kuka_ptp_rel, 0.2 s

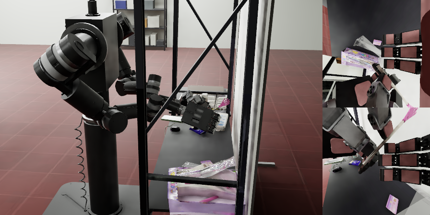R joints 128 -117 -125 -40 110 -55 -36, 596 0 242, 80 53 29, 42 -15 -89, 5, tips -19 94 157, -32 112 141, -38 114 102, -36 134 79. L joints 59 109 126 66 59 -59 57, 552 13 208, 74 -59 31, -49 -16 86, 18, tips -19 -100 154, -34 -123 142, -40 -133 111, -39 -152 86. Camera 518 -1775 925, -10 93 -34, 99 10 0

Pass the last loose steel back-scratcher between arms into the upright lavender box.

R: PTP_REL {A1 0.02, A2 0.02, A3 -0.06, A4 0.00, A5 0.07, A6 -0.04, A7 -0.05}
R: GRIP(4.1)
L: PTP_REL {A1 0.03, A2 -0.14, A3 -0.01, A4 0.17, A5 -0.08, A6 0.04, A7 0.11}
L: GRIP(35.2)
L: SET_thumb({thumb_x -1.0, thumb_y 0.3, thumb_z 0.4})
L: SET_index({index_x -0.9, index_y -10.1, index_z 8.6})
L: SET_middle({middle_x 1.6, middle_y -16.5, middle_z 12.8})
L: SET_ring({ring_x 1.2, ring_y -16.4, ring_z 12.0})
